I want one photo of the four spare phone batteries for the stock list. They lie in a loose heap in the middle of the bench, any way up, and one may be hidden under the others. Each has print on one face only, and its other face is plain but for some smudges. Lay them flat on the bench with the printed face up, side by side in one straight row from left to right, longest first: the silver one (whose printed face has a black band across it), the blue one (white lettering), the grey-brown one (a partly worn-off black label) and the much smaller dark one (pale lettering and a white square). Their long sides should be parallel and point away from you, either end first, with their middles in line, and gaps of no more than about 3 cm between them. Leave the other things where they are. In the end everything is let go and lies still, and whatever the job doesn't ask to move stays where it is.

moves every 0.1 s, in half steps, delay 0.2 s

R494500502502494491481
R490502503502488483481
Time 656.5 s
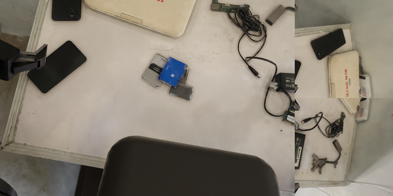C579 R601678292490557581599500512107e575673180 L439682321536559573590498458107e429675207

R484506502500482477486
R480508503501480471500
R478510502500478469500e546466455
R473512501500476469500e555462459
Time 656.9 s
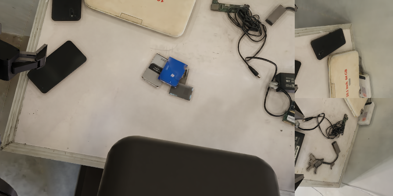C579 R599677293491557582597487520088e578671176 L439682321536559573590498458107e429675207

R473512501498474468500
R471512501493476467500
R470510504491476467500
R464508505490474470500
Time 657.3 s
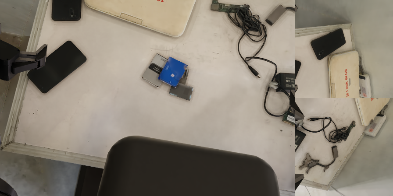C579 R594679294491559580587465535088e588664170 L439682321536559573590498458107e429675207

R464508505488474470500
R463506508488474470500
R461506508488472470500
R461506508488472470500
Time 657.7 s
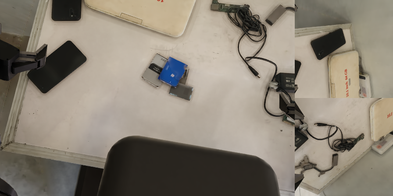C579 R588681295492567574570451552088e603658174 L439682321536559573590498458107e429675207

R461506510489472472500e562468571
R457504511489470472500e553470577
R459506511489470474500
R460506513489470474500
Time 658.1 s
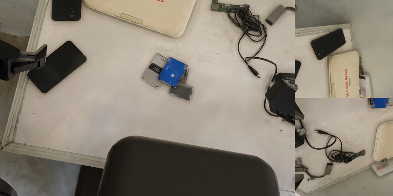C579 R581682296493574566548444568088e617651187 L439682321536559573590498458107e429675207

R462508512487470474500
R460506514489470474500
R461504516490470476500
R458506515488468476500
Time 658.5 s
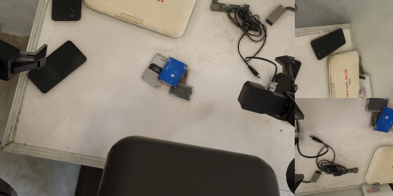C579 R573684297494582558522445580088e623646202 L439682321536559573590498458107e429675207

R456506515488468478500
R456506515489468480500
R458508515489468480500
R460508514489468480500
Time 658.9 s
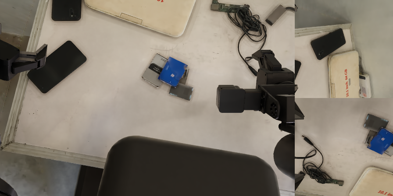C579 R564686299496588548494452587088e623646215 L439682321536559573590498458107e429675207

R458508515489466482500
R458506515489466482500
R460508514487466483500
R458508515486466485500
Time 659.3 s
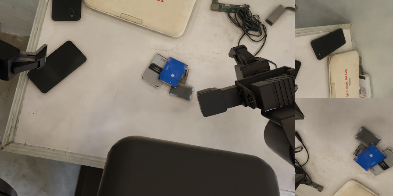C579 R556688301497592539467462587088e619647225 L439682321536559573590498458107e429675207

R460508514486466487500
R462508514488466487500
R464510511488466487500e482478558
R462512512487466489500e481472561
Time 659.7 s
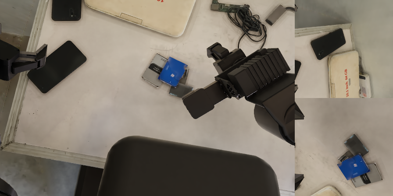C579 R548691302499596529443476578088e615647235 L439682321536559573590498458107e429675207

R465510515487464489500
R465508515485464489500
R460512514483466490500
R456516515481468490500
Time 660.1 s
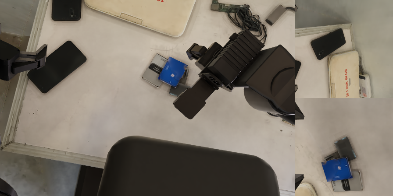C579 R540694304500598518423489563088e611643246 L439682321536559573590498458107e429675207

R454522512478480493500e449472567
R458522513478492495500e452470560
R469518514484496494500
R475514508489496497500
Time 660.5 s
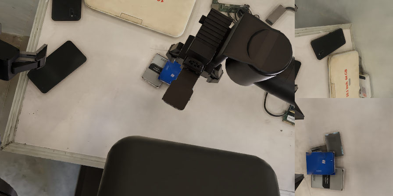C579 R531698305503600503413501549088e602640257 L439682321536559573590498458107e429675207

R483516505494498500500
R488518503e489480520
R490518501498500499500e492476519
R497512503
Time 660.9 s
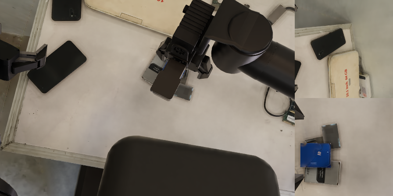C579 R527701307504600496412505547088e595639263 L439682321536559573590498458107e429675207

R495510503
R494510502
R494512502498500501500e493484512
R494512500e493482514
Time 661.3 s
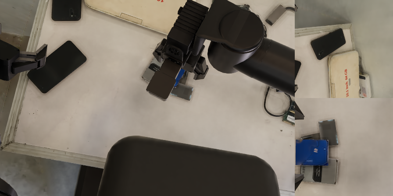C579 R525703307505600495412507547088e594636265 L439682321536559573590498458107e429675207

R499506504
R499504502
hold
hold
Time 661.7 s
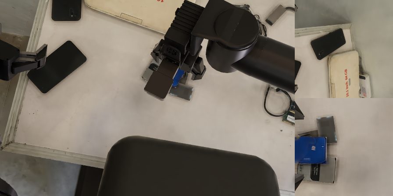C579 R524705307505600494412507547088e593634266 L439682321536559573590498458107e429675207

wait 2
R495508497500500500495
R493514496502500501495
R495516495503500503490
R496514493502500501490
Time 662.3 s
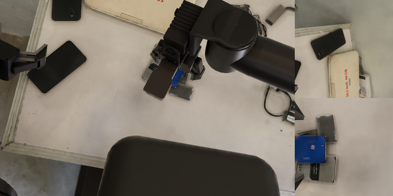C579 R524706307505600495412506547086e593634266 L439682321536559573590498458107e429675207

R499512496502502501490
R497512495502502501490e502494501
R499512496502500501490e502494501
R499508496502500499490
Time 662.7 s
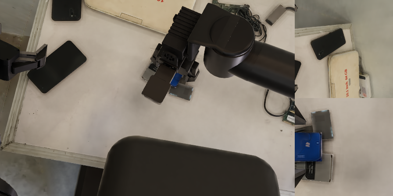C579 R523709307503600497412504548073e593636266 L439682321536559573590498458107e429675207

R499504498500500500490
R499504498500500500490
R500502500500500500490
R500502500500500500490
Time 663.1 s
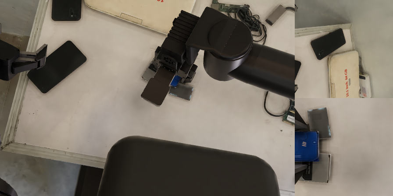C579 R522710306502600498412503548060e593635266 L439682321536559573590498458107e429675207

R500500500500500500490
R499500498500500500490
R499500498500500500495
R496480493500500500486
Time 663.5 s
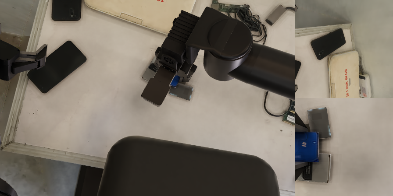C579 R522710306502600498412503548051e593635266 L439682321536559573590498458107e429675207

R495458487500500500486
R482452470501490502486
R474456455501480504490
R477470460501482502490
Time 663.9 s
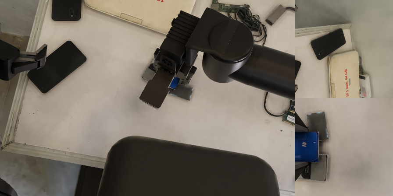C579 R521706303503600497412504547051e594634266 L439682321536559573590498458107e429675207

R477484458502482501490
R470492448502480501490e496488507
R468494442501480502490e492488510
R469502444500478500490
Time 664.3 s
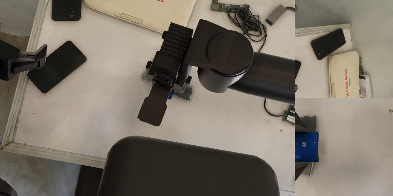C579 R516701295501600499406502535051e594633266 L439682321536559573590498458107e429675207

R468512440501476502490
R468514442501478502490
R475522453500482500490
R480526464500486500490
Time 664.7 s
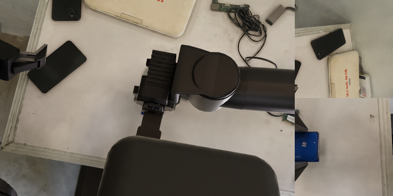C579 R510702283501600499402501520051e592633267 L439682321536559573590498458107e429675207

R484526469500488500490
R487520474501490502490e489500505
R491512482501492502490e493496506
R498512492
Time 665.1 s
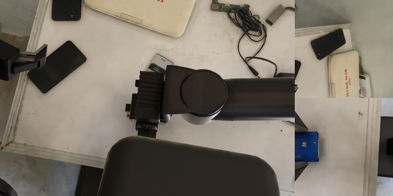C579 R506706276500600500401500511051e589635268 L439682321536559573590498458107e429675207

R497514497
R498516494
R498512494
R499512496
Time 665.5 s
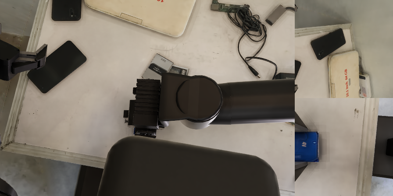C579 R505709274500600500400500508051e588635268 L439682321536559573590498458107e429675207

R498512499
R498512499
R498508499
R499504498
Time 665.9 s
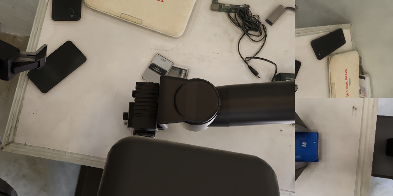C579 R505711274500600500400500508051e588636268 L439682321536559573590498458107e429675207

hold
hold
hold
R500498500500500500540
R500494500500500500540
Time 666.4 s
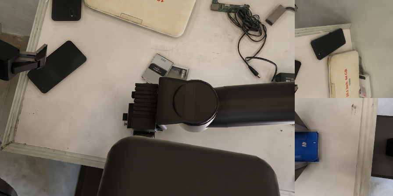C579 R504712273500600500400500508051e588637268 L439682321536559573590498458107e429675207

R505474505500502500534
R511456512500502500514
R528452530506508498500
R544456542512516497500
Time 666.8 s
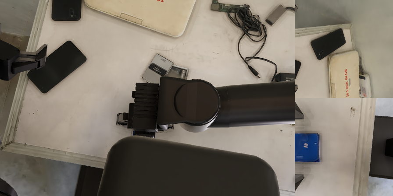C579 R505709273500600499400500508090e589636268 L439682321536559573590498458107e429675207

R544466540512516499500
R546482542510514499500
R554496548512516499500
R557500551512518499500
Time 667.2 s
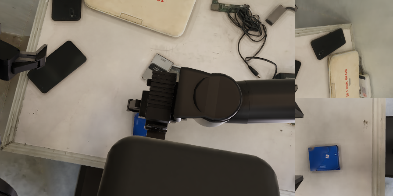C579 R513702280501600506401500517091e595632266 L439682321536559573590498458107e429675207

R548512541510516499500
R538522536508514500500
R532526527506512498500
R526522522504508499500
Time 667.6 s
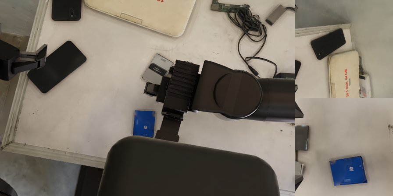C579 R522703289502599514404499528091e602630263 L439682321536559573590498458107e429675207

R518514512502506499500
R513514509
R508518506
R508518506
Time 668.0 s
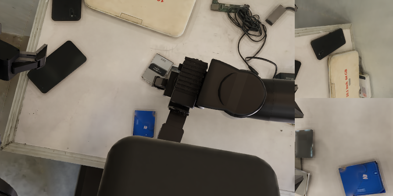C579 R526707293503599516405498533091e604631261 L439682321536559573590498458107e429675207

R505514503
R505512503
R503512503
R503512503
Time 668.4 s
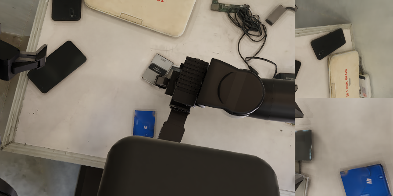C579 R527710294504599516406498533091e604631261 L439682321536559573590498458107e429675207

R503510503
R503508503
R502504501
hold
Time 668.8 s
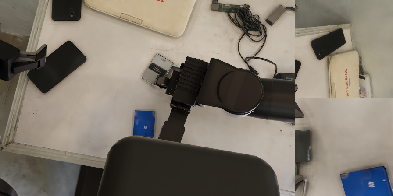C579 R528712295504599516406498533091e604632261 L439682321536559573590498458107e429675207

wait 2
R502504501502498499491
R502508501504498499491
R502506499502500499482
R502504499500500500482
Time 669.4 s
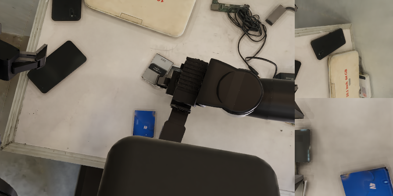C579 R528713295504598517405498532087e603632261 L439682321536559573590498458107e429675207

R502500499500500500482
R502500499500500500482
R502500501500500500482
R501502502500500500482
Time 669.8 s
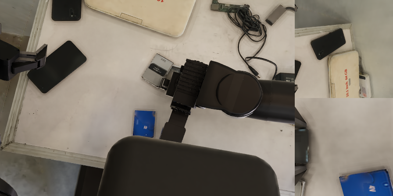C579 R528713295504598518405498532064e604632261 L439682321536559573590498458107e429675207

R502504499500500500484
R501502498500502500486
R501502498500502500491
R501502498500500500491
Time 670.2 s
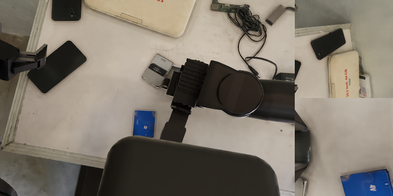C579 R528713295504598518405498532055e604632261 L439682321536559573590498458107e429675207

R501502498498500499491
hold
R499476490499498502490 L505500497499510502462
R495448483499498504490 L513500493497520503462
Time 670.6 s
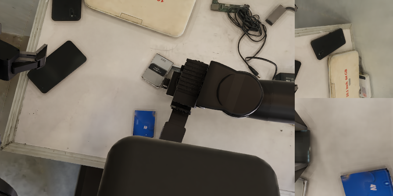C579 R528713295504598518405498532055e604632260 L439682321536559573590498458107e428674207

R490438486503490518490 L515500488495530505470
R487446491506484530490 L515500486496534507488
R496458491507484533490 L518500483498536507500
R493462489507484533490 L522500480499540504500e438470500
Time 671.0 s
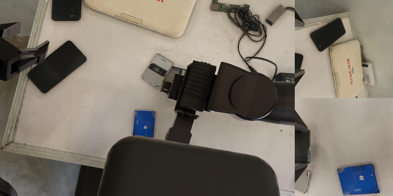C579 R526705291494598518404489527055e609629258 L443681319546561565582498443071e422672208

R495464487507482533490 L525502477501540502500e446470498
R493464489507482533490 L525502475502538501500
R496464491509484533490 L534502473504538499500
R493464489511484534490 L536500472505538497500
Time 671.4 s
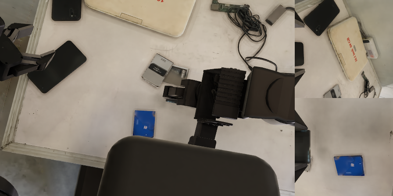C579 R523698288467592519407464513055e619625249 L449681315562561550563500422069e411667209

R495468487512486532490e530498449 L539502469507538494500
R495470487512486532490e527502452 L543502468508538492500
R490470486511486534490 L547502467508536490500
R493472487513486534490 L549500467510536489500
